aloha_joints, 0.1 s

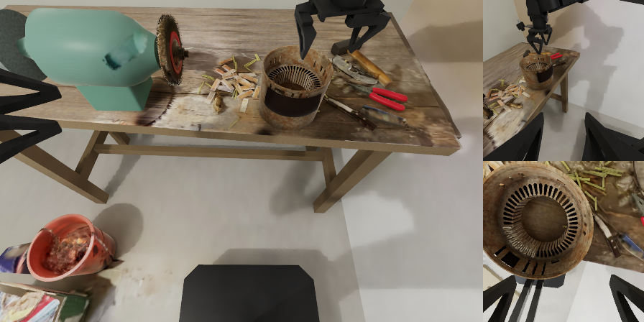R joints -97 28 103 -89 -106 -49 73, 626 -143 197, 6 -1 -100, 17 -99 2, 99. L joints -10 -59 25 129 94 -39 -53, 365 220 303, 37 -88 -29, -93 -37 -5, 45. Torso joints 13. Base. Camera 217 26 458, 50 1 -87, 0 -100 -1
[-0.175, -1.022, 0.438, 2.253, 1.636, -0.679, -0.916, 0.45, -1.697, 0.492, 1.801, -1.547, -1.851, -0.850, 1.282, 0.99, 0.013, 0.000, 0.000, 0.000]

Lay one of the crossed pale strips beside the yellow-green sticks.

[-0.175, -1.022, 0.439, 2.253, 1.636, -0.679, -0.916, 0.45, -1.697, 0.492, 1.801, -1.547, -1.851, -0.850, 1.282, 0.99, 0.013, 0.010, 0.001, 0.003]
